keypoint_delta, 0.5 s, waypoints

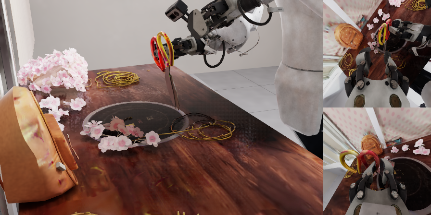R -16 227 924, -87 9 -49, -42 42 81, 12. L 83 141 810, -76 58 29, 51 25 82, 35. Camera 438, 0 38 92, 100 0 0

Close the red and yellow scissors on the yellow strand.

R398461596555634511567621495 L502499499502501504498499496
